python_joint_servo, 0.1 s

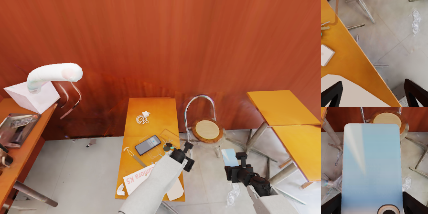R joints 17 -23 4 98 -23 -36 -4, 495 -313 165, 69 4 -72, 7 -100 0, 74. L joints 16 6 -41 -68 17 53 -1, 560 -66 98, 33 -24 -91, -57 -82 1, 79. Torso joints -100. Base. Camera 156 59 976, 69 0 -72, 0 -100 0
right.servo_j([0.290, -0.395, 0.075, 1.717, -0.404, -0.622, -0.071])
right.gripper.move(0.074)
left.servo_j([0.282, 0.106, -0.721, -1.194, 0.290, 0.925, -0.019])
left.gripper.move(0.079)
torso.move(-0.100)
base.move(0.000, 0.000, 0.000)

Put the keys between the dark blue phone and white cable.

right.gripper.move(0.058)
base.move(0.009, 0.005, -0.001)
